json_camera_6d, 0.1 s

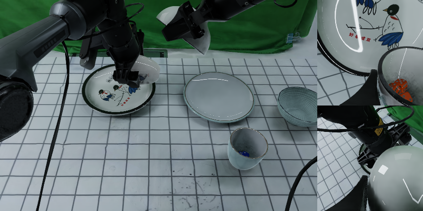R 48 -150 480, -66 20 73, 56 -52 65, 96. L -55 -88 642, 21 42 88, 11 -91 40, 75. Camera 505, 1 -67 -74
{"right": {"position": [0.048, -0.150, 0.480], "rotation": [-0.504, -0.832, -0.232, 0.558, -0.519, 0.648], "gripper": 0.096}, "left": {"position": [-0.055, -0.088, 0.642], "rotation": [-0.972, -0.011, 0.234, 0.108, -0.909, 0.403], "gripper": 0.075}}

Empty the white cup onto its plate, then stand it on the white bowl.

{"right": {"position": [0.048, -0.150, 0.480], "rotation": [-0.503, -0.833, -0.233, 0.558, -0.518, 0.649], "gripper": 0.055}, "left": {"position": [-0.055, -0.088, 0.642], "rotation": [-0.972, -0.011, 0.235, 0.108, -0.909, 0.402], "gripper": 0.035}}
